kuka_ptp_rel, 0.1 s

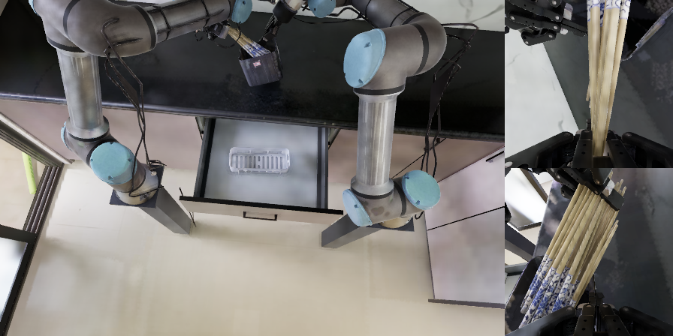R joints 109 -50 71 -106 -56 113, 587 48 131, -25 50 -83, 95 -1 -30, 4. L joints 55 -65 87 23 85 92, 629 196 155, 62 -33 -71, -56 44 -70, 8. Camera -304 28 1054, 36 1 -93, 9 -100 2

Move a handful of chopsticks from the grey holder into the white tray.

R: PTP_REL {A1 -0.70, A2 -0.99, A3 2.71, A4 -2.75, A5 1.43, A6 -0.95}
R: GRIP(0.0)
L: PTP_REL {A1 0.33, A2 -1.00, A3 1.99, A4 -3.21, A5 1.02, A6 -0.66}
L: GRIP(0.0)
